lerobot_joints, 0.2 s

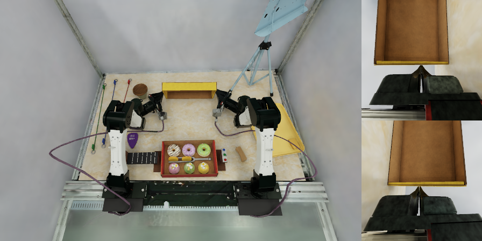R joints 5 136 59 80 -51 -92, 524 -156 88, 57 82 3, -5 0 100, 0. L joints -6 137 59 79 49 91, 521 150 84, 58 -82 1, 3 1 -100, 0. Camera -162 0 960, 50 4 -87, 1 -100 -4
{"right_j1.pos": 4.6, "right_j2.pos": 135.8, "right_j3.pos": 58.7, "right_j4.pos": 79.6, "right_j5.pos": -50.8, "right_j6.pos": -92.4, "right_grip.pos": 0, "left_j1.pos": -5.8, "left_j2.pos": 137.4, "left_j3.pos": 59.4, "left_j4.pos": 79.0, "left_j5.pos": 49.1, "left_j6.pos": 90.9, "left_grip.pos": 0}

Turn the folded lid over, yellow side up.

{"right_j1.pos": 4.2, "right_j2.pos": 135.5, "right_j3.pos": 57.1, "right_j4.pos": 78.1, "right_j5.pos": -51.1, "right_j6.pos": -91.9, "right_grip.pos": 0, "left_j1.pos": -6.7, "left_j2.pos": 135.2, "left_j3.pos": 56.4, "left_j4.pos": 77.1, "left_j5.pos": 48.7, "left_j6.pos": 90.3, "left_grip.pos": 0}
